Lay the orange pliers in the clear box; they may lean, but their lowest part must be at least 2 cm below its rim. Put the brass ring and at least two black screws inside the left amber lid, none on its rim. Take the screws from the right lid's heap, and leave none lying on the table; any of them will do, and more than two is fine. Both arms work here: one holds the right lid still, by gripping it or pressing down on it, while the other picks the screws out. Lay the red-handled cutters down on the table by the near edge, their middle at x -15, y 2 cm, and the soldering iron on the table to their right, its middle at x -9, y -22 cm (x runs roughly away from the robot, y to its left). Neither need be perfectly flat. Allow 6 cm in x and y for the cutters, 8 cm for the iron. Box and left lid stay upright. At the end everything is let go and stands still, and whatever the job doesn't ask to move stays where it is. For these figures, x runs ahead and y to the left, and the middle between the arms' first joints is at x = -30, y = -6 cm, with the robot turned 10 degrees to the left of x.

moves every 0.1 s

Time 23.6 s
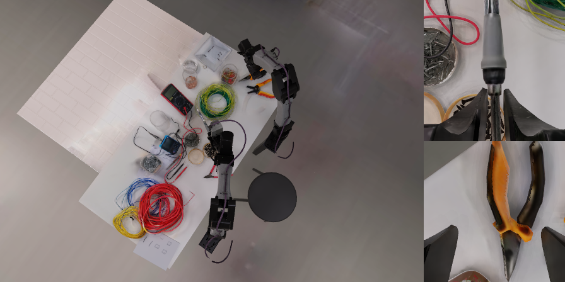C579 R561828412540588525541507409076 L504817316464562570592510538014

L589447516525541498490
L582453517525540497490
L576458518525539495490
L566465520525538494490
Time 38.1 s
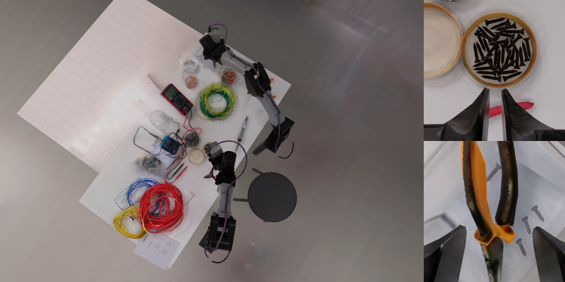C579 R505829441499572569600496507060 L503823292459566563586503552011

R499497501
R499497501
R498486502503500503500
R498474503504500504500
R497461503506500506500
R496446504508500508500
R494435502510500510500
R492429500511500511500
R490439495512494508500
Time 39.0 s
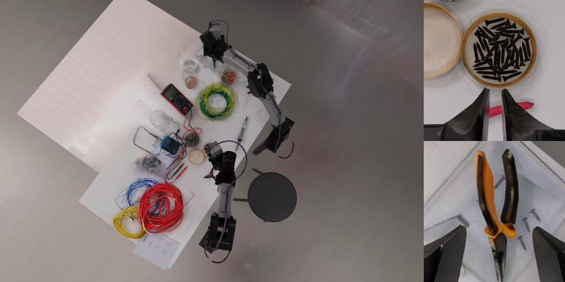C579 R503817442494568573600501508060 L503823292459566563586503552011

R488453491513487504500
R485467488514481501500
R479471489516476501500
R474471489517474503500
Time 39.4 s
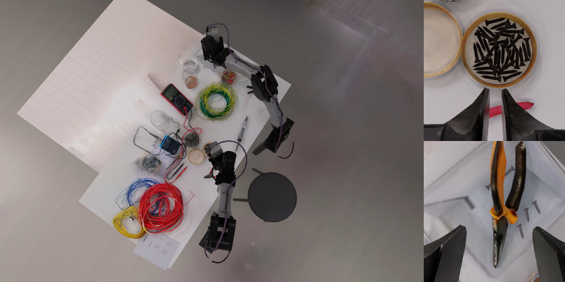C579 R502815436487565575598495521060 L503823292459566563586503552011

R470468490519473505500
R467470490520480508487
R465474489521487510487
R466481489520492511480
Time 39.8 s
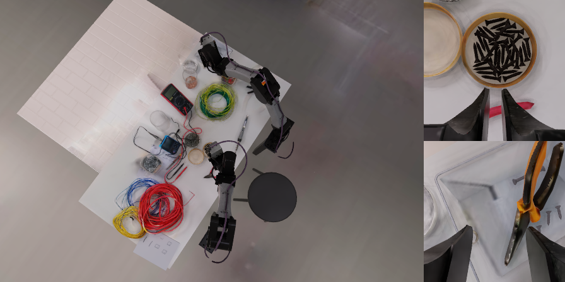C579 R495818429470557577590489543046 L503823292459566563586503552011

R470485490520496511488
R476485495520499512483
R480488499519501511489
R487486504515503510493
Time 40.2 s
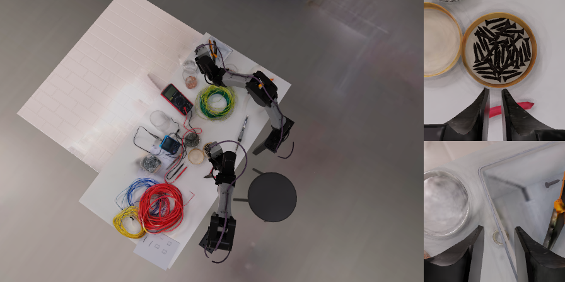C579 R487820423463545581588488547027 L503823292459566563586503552011

R493487508511503508500
R499490509508503506500
R502494508505503505500
R503497506504503504500
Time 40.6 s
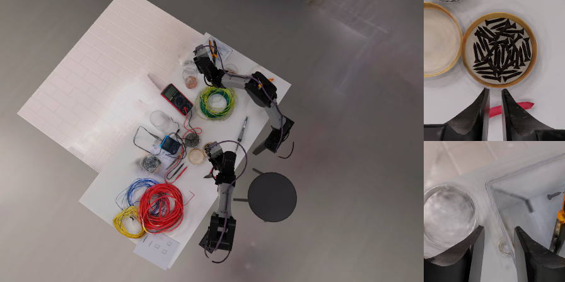C579 R486818424462540583588489546027 L503823292459566563586503552011

R503498506504503504500
R502498505503502503500
R500497505502501503500
R499497503
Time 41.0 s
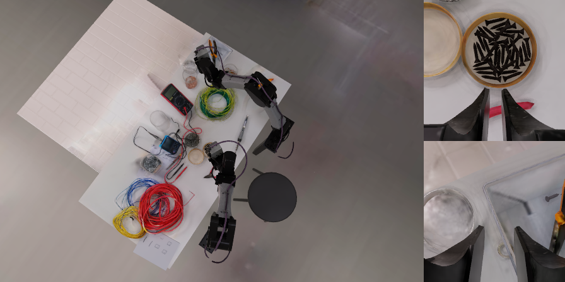C579 R486817425462537585589490544027 L503823292459566563586503552011

R499498501
hold
hold
R501502499
R501502499
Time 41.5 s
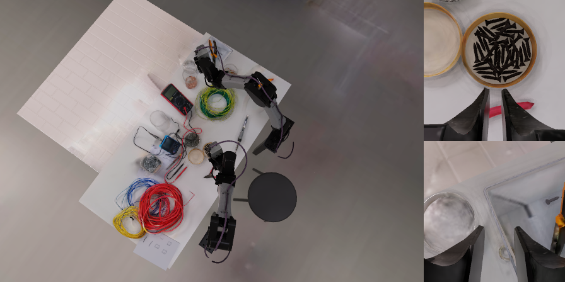C579 R486817425462536585589490544027 L503823292459566563586503552011

hold
hold
hold
R497505499500498496484
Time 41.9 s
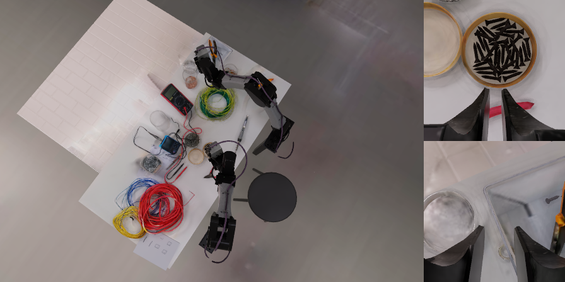C579 R486817425462536585589490544023 L503823292459566563586503552011

R494509498500496493484
R493514498501495490480
R493514499501494489489
R495511500502495492500
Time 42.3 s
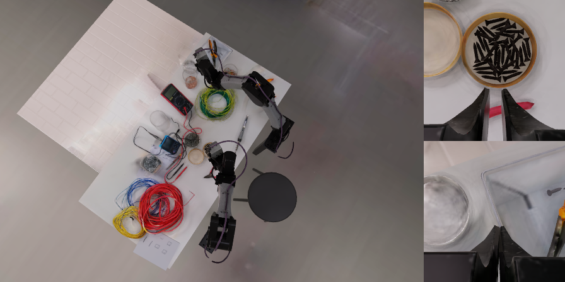C579 R487824425464540584587482546000 L503823292459566563586503552011

R495507500503495494500
R496506501503496496500
R498509501504496497500
R500511501504496497500
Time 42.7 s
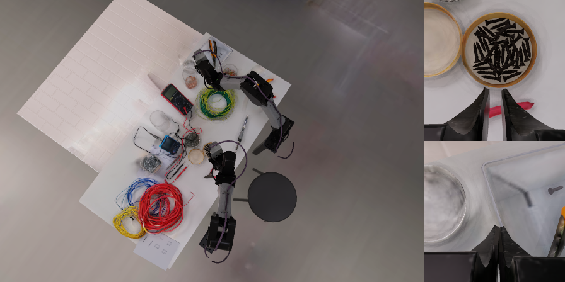C579 R487827425464540584585477548000 L503823292459566563586503552011

R503513500503496496500
R503512501503497496500
R502510502504497497500
R499506502503497498500
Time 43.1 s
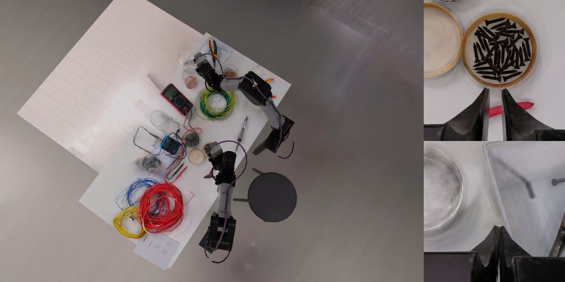C579 R489832424464540584582472549000 L503823292459566563586503552011

R498502501502498499500
R498498502
R497496502
R498497501
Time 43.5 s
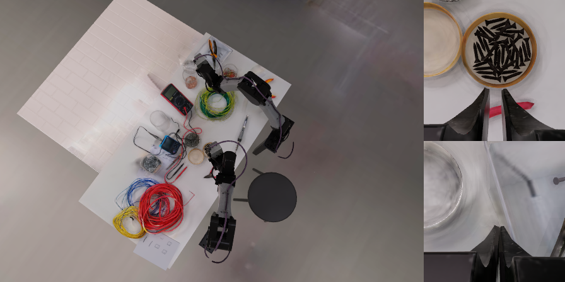C579 R489833424463540584582471549000 L503823292459566563586503552011

R498497501
R498497501
R498498501
R498499500
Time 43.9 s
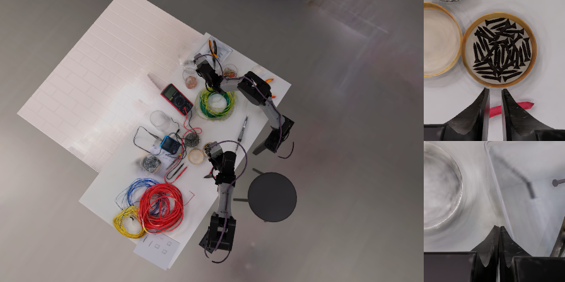C579 R489832424463539584582470550000 L503823292459566563586503552011

R498499500
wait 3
R500502501501499500500
R502505501501499499500
R503509501501499498500
R506514500501499496500
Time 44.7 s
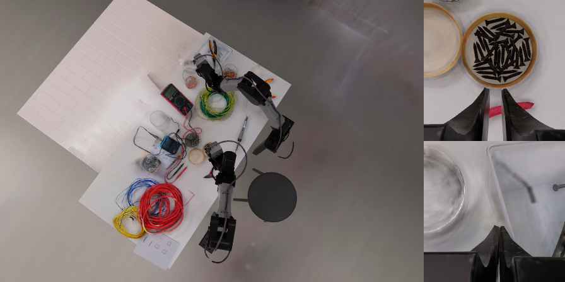C579 R488832425462538584581469550000 L503823292459566563586503552011

R507517499499499495500
R508518498498499495500
R508516498498500496500
R508516497498500496500
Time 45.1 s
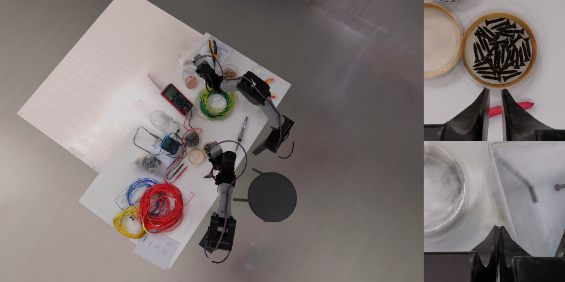C579 R488833425461537585580469550000 L503823292459566563586503552011

R508516497497500496500
R508516497497500495500
R508517497497500495500
R508517497497500495500
R508516497497500495500
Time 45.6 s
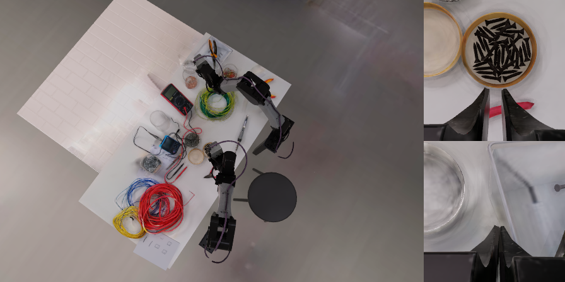C579 R488833425461536585581469550000 L503823292459566563586503552011

R508516497497500495500
R507515494495500496500
R506515492493500498500
R505514489492500499500
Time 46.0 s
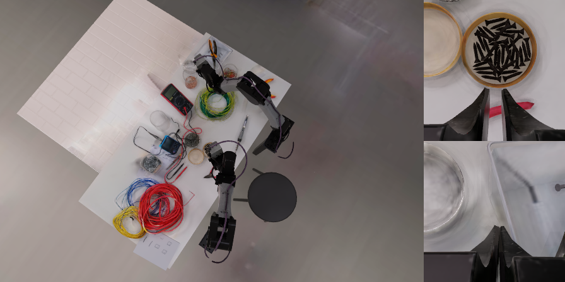C579 R488834425460537584581471551000 L503823292459566563586503552011

R505514488490501500500
R505512486489501500500
R504510485488500500500
R504510484487500500500
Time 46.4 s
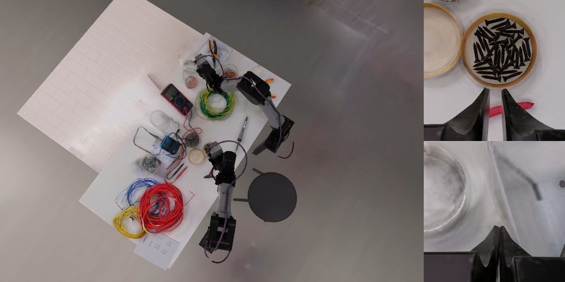C579 R488834425460537584583475551000 L503823292459566563586503552011

R504509481486500501500
R503509479485500501500
R503509478485499502500
R502509477484499502500
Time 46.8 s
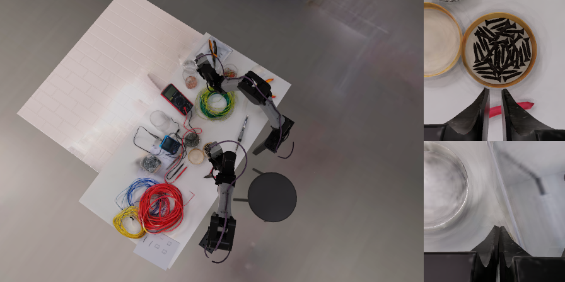C579 R488834423459540582584481551000 L503823292459566563586503552011

R502509477484499502500
R502509479486499501500
R502508481488498500500
R502508482489498499500
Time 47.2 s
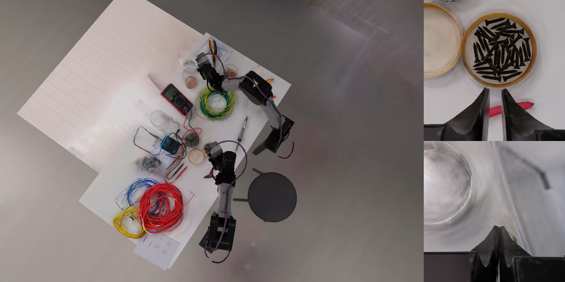C579 R488834422458542580585486551000 L503823292459566563586503552011

R502508482490498498500
R501500483492498499500
R499492485493498501500
R499484489495499502500
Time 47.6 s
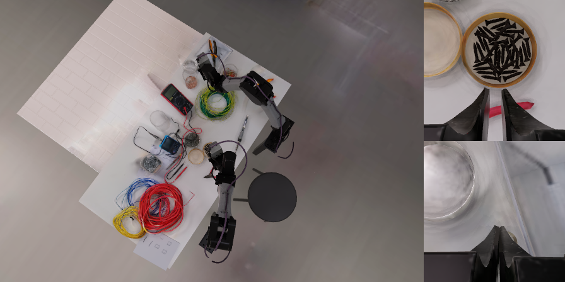C579 R488834421457545579584488553000 L503823292459566563586503552011

R497476494498499503500
R497477495499500503500
R497478497500500503500
R496478498500500504500
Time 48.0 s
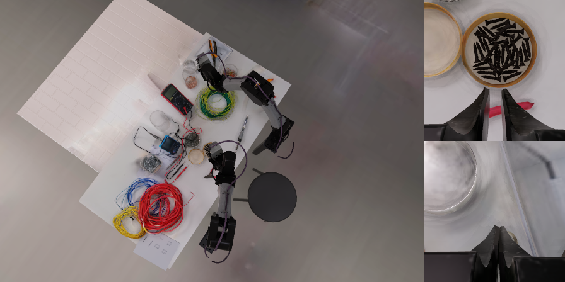C579 R489834420457547577584488554000 L503823292459566563586503552011

R496478498501501504500
R495477498501501504500
R495477498501501504500
R495478500499501505514
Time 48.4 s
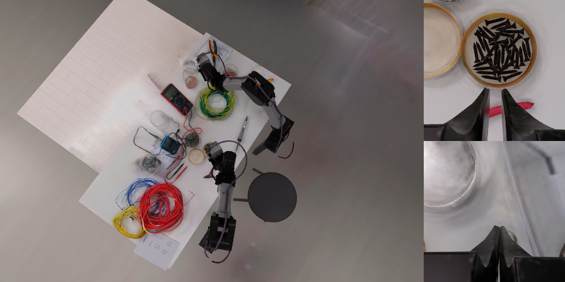C579 R489834419458550576584489554001 L503823292459566563586503552011

R492479501498501506508
R490480503497501507508
R488483505496501506500
R487484506496502506508
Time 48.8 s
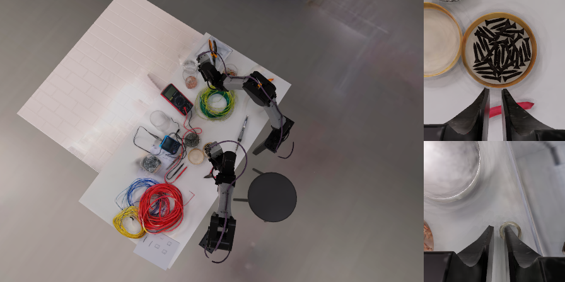C579 R489833417458554573584494554011 L503823292459566563586503552011

R486482507496502507507
R488485507498501506500
R490486507500501505500
R491486508502501505500
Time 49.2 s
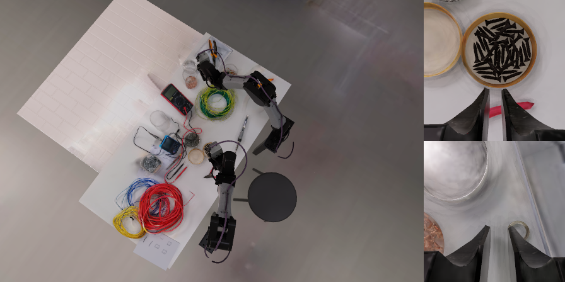C579 R488833416457557570585498553016 L503823292459566563586503552011

R490484510503501505500
R490483510504501505500
R491485510503501504500
R495492507502500502500
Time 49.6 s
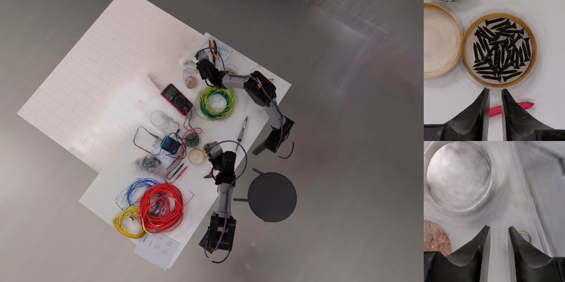C579 R486830417456555571585500553016 L503823292459566563586503552011

R498496505
R501501502
R501502502
R501502502
R501502502
R500502501
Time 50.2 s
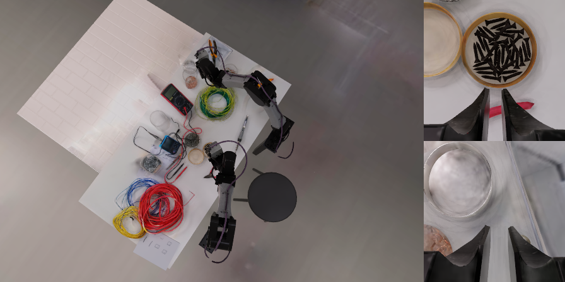C579 R485829418456554572585500553016 L503823292459566563586503552011

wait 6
R503504500500501499500
R507506499499502498500
R510508499498502496500
R514511498497503495500
R514510498497503495500
R513511498497503495500
R512510497497503495500
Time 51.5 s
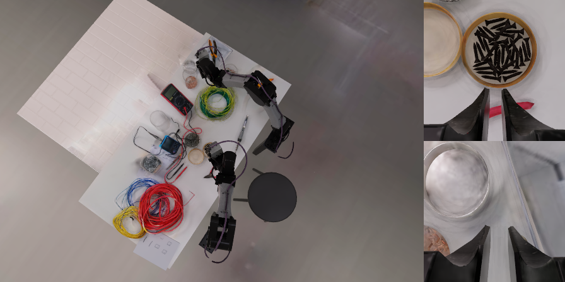C579 R486829419456554572585500552016 L503823292459566563586503552011

R511510497497502495500
R512517496497502494500
R513524495496502493500
R515530494495502492500
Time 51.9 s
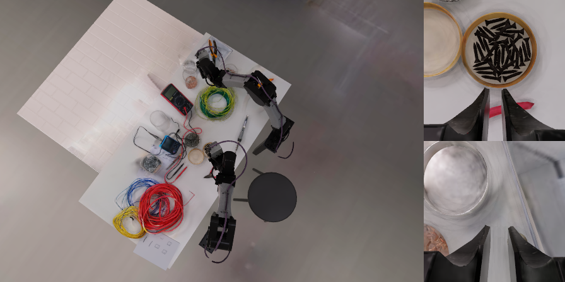C579 R486830418457555571585500552016 L503823292459566563586503552011

R517537492493502490500
R517535492494502491500
R515529493495502492500
R513522494496502494500
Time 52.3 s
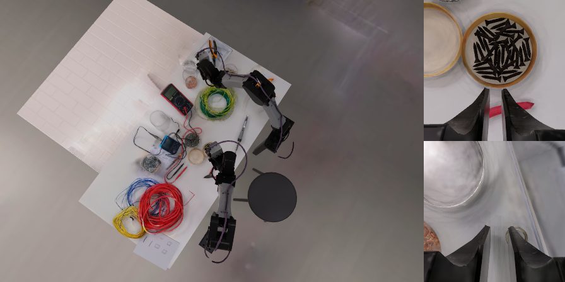C579 R488834418459558570585498552016 L503823292459566563586503552011

R512520495496502494500
R513520495496502494500
R512519495497502494500
R511517496497502495500
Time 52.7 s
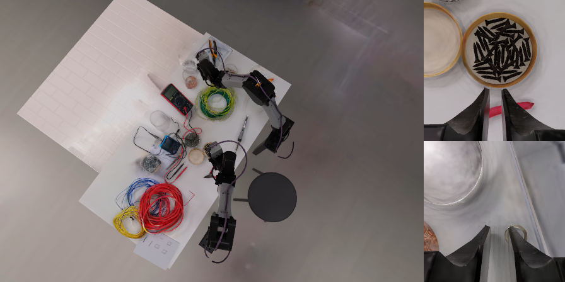C579 R488834417459559569585498552016 L503823292459566563586503552011

R511516496497502495500
R510515496497502496500
R510515496497501496500
R509515495497501496484
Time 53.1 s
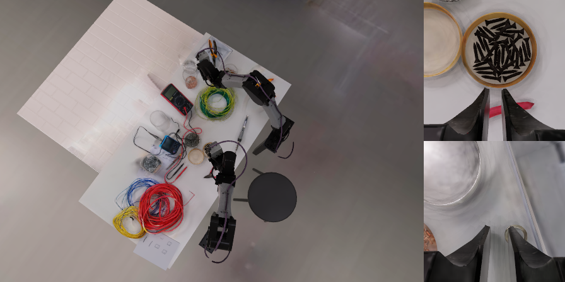C579 R489835418461559570586497551011 L503823292459566563586503552011

R509514495497501496484
R506514494497500497494
R503514492496498497500
R503513492496498497500
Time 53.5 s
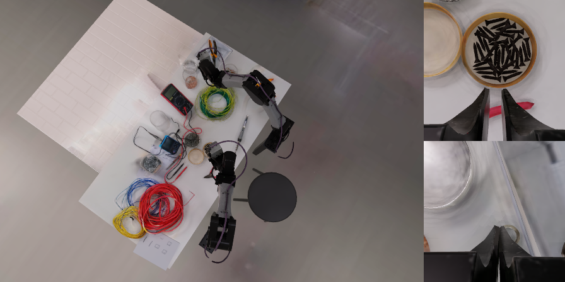C579 R490835419462558572587496550000 L503823292459566563586503552011

R503513492496499497500
R503513492496499497500
R503513492496498497500
R503513492496498497500
R503513492496499497500
R503513492496499497500
R503513492496498497500
R503513492496498497500
R503513492496498497500
R503513492496499497500
R503513492496498497500
R503513492496498497500
R503513492496498497500
R503513492496498497500
R501505493498499499500
R499496495499499501500
R498488496500499503500
R496480497501499504500
R496480497501499504500
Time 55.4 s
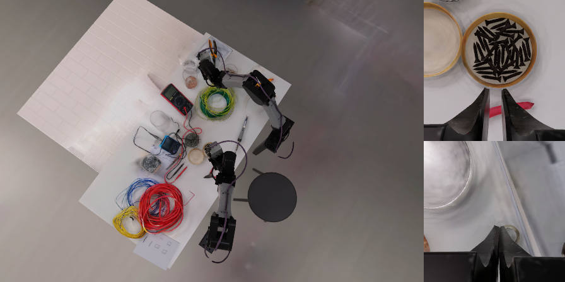C579 R490834419462558572587496549000 L503823292459566563586503552011

R496481497501498504500
R496481498501498504500
R496482498501498503500
R496482498501498503500
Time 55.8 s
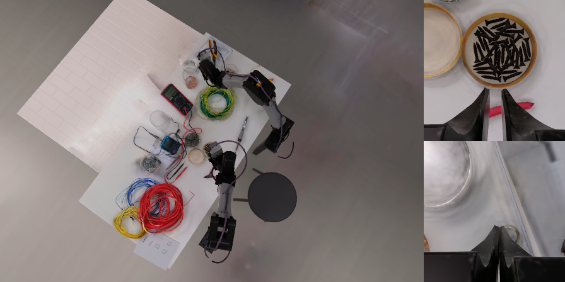C579 R490834418462558572587497549000 L503823292459566563586503552011

R496482498501498503500
R496482498501498503516
R494483499501498503516
R493483501501499504513
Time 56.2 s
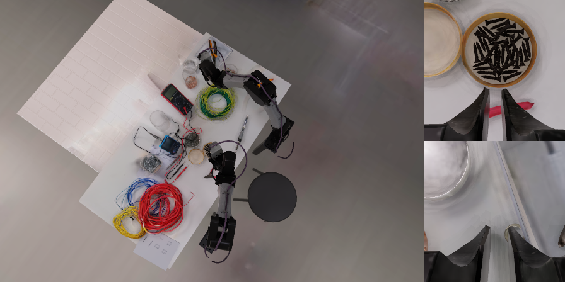C579 R491834417462560570587496550015 L503823292459566563586503552011

R491483503502499505500
R491483504503499505500
R491484505503500505500
R492485505503500505500
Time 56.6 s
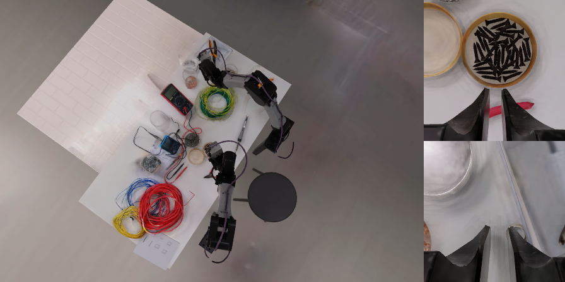C579 R491834416461561570586497551016 L503823292459566563586503552011

R492487505503500504500
R493489505503500504500
R493491505503500504500
R493491505503500503500
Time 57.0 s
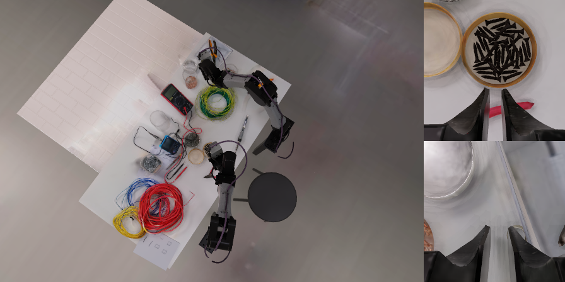C579 R491832417461560570586497551016 L503823292459566563586503552011

R494492504503500503500
R495493503502500502500
R497496502
R499498501
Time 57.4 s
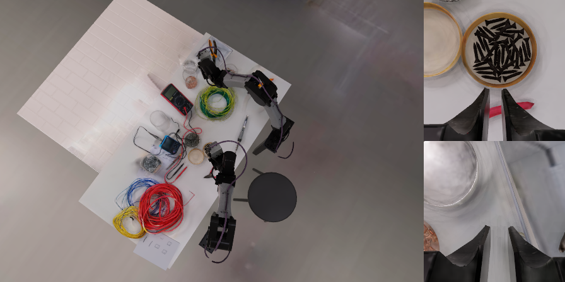C579 R489831418459557571586498551016 L503823292459566563586503552011

hold
hold
hold
R504502500502501495495
R507504500503501491495
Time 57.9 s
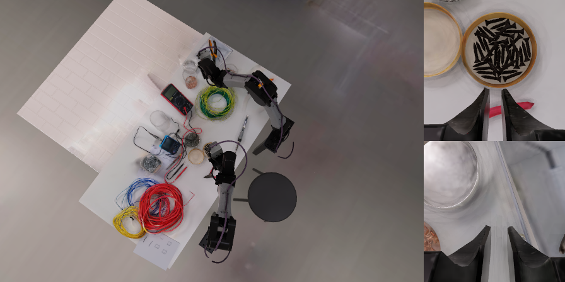C579 R489830418459557571586498550013 L503823292459566563586503552011

R510505501505502487494
R513507501506502483500
R516511499506502480491
R518517497505502478493
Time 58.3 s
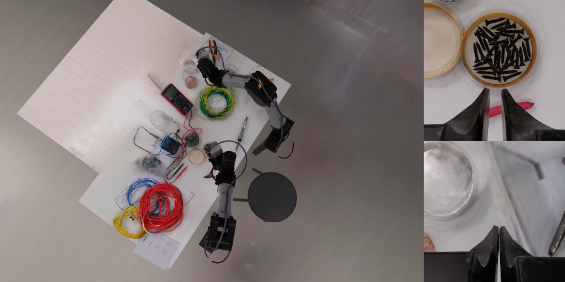C579 R489827420464554576586489549001 L503823292459566563586503552011

R519520496503502480500
R517521496500502483500
R517527496498501485500
R518533496497501486500
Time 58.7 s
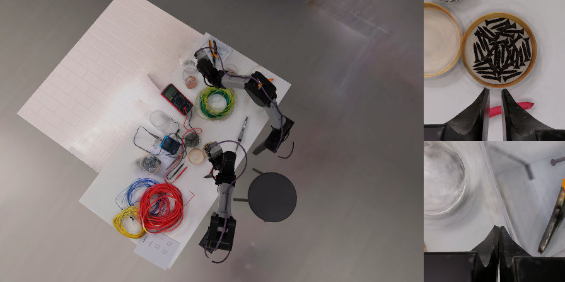C579 R490826420467553578586482548000 L503823292459566563586503552011

R518538494496501486500
R520543493494501485500
R520543492494501485500
R519543492494501485500
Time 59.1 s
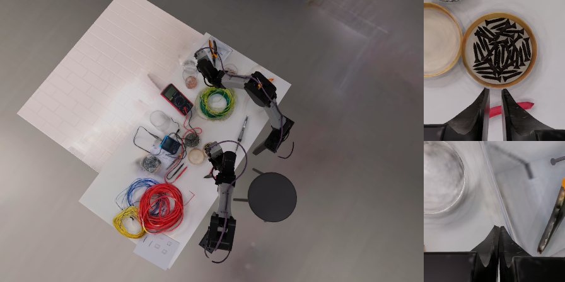C579 R491827420468554578586482548000 L503823292459566563586503552011

R519541493495501486500
R519540493495501486500
R518539493495501487500
R518539493495501487500
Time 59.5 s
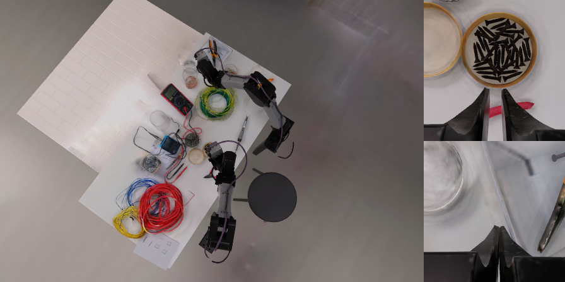C579 R491830420469555577585480549000 L503823292459566563586503552011

R517535493495501488500
R514524494497501491500
R506512494497500496500
R501510492495499499500
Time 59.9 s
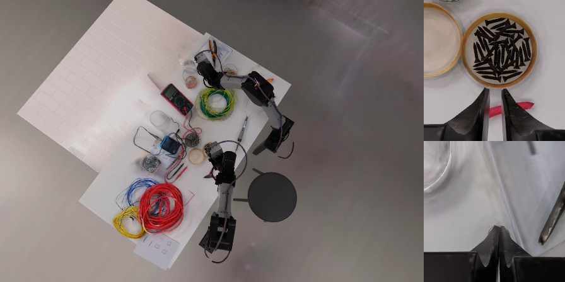C579 R494835419474559576584475549000 L503823292459566563586503552011

R496507491495498502500
R493507489494497504500
R490507487492496505500
R487507485491495506500
R485507483490494508500
R482507481489493509500
R479507479487493510500
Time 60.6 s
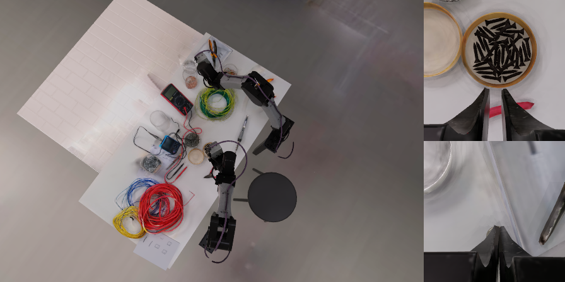C579 R494835418473559576584476548000 L503823292459566563586503552011

R477506477486492511500
R479506478487492510500
R482507479488492508500
R484507480489493507500
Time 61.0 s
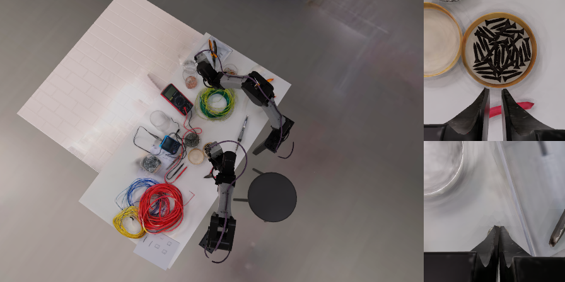C579 R492835418470560574584481550000 L503823292459566563586503552011

R485507481489493507500
R486507481490493506500
R486507481490493506500
R487498485492493507500
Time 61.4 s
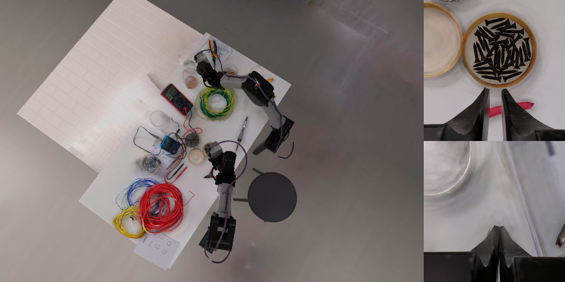C579 R491835417467561572584485552000 L503823292459566563586503552011

R488490489495494507500
R490482493497495506500
R493475498500496506500
R495476500501497505500
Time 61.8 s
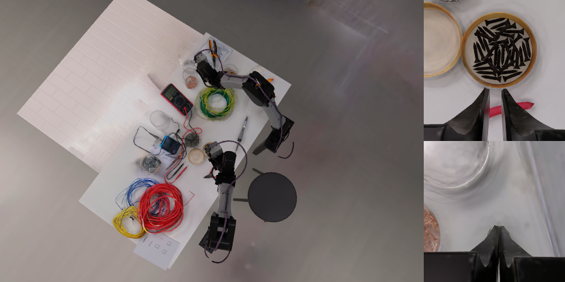C579 R489835414462564567583491555000 L503823292459566563586503552011

R496476502503498505500
R497476505504499504500
R497476506504500504500
R497476506505500504500
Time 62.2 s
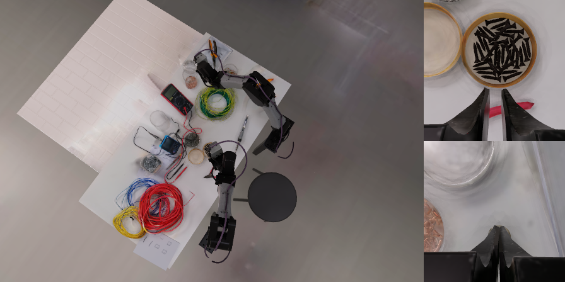C579 R488835413461565566582492557000 L503823292459566563586503552011

R497476506505500504500
R501478505501503506534
R505483503497506508534
R505490502496506507524
